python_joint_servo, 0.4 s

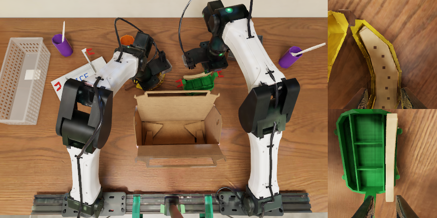R joints 15 137 132 -84 -4 -90, 449 -124 109, -2 7 -100, 97 24 0, 22. L joints -19 127 94 -43 12 40, 436 74 26, 15 -26 -96, -86 -51 1, 33. Camera 61 33 788, 33 -1 -94, 0 -100 1
right.servo_j([0.265, 2.390, 2.304, -1.468, -0.076, -1.563])
right.gripper.move(0.022)
left.servo_j([-0.336, 2.222, 1.635, -0.748, 0.205, 0.697])
left.gripper.move(0.033)

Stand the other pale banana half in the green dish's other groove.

right.servo_j([0.266, 2.360, 2.288, -1.459, -0.078, -1.562])
left.servo_j([-0.336, 2.223, 1.631, -0.748, 0.205, 0.701])
left.gripper.move(0.032)
